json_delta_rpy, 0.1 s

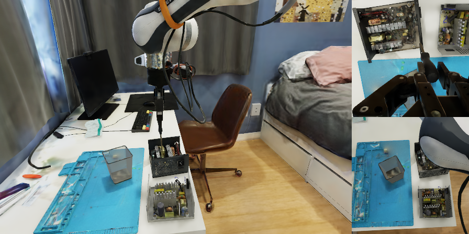R 606 238 262, 0 3 -100, -93 37 1, 20. Camera -1 456 535, 83 -38 -40, -43 -90 -2

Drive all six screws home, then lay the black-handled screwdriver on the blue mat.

{"arm": {"position": {"x": 1.4, "y": 7.4, "z": -1.1}, "rotation": {"roll": -0.1, "pitch": 0.0, "yaw": 1.4}, "grip": 0.00}}
